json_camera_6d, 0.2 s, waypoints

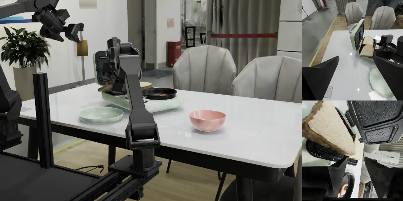R -108 -98 1678, 19 32 93, 20 -94 28, 45. L -347 -256 1582, 41 43 80, 85 13 -50, 86. Camera 427, -1 -97 -24
{"right": {"position": [-0.108, -0.098, 1.678], "rotation": [-0.960, -0.134, 0.245, 0.204, -0.937, 0.285], "gripper": 0.045}, "left": {"position": [-0.347, -0.256, 1.582], "rotation": [0.324, -0.892, 0.314, 0.853, 0.133, -0.504], "gripper": 0.086}}

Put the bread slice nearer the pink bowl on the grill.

{"right": {"position": [-0.108, -0.096, 1.678], "rotation": [-0.960, -0.135, 0.244, 0.203, -0.938, 0.281], "gripper": 0.045}, "left": {"position": [-0.346, -0.256, 1.582], "rotation": [0.335, -0.889, 0.313, 0.847, 0.139, -0.513], "gripper": 0.086}}
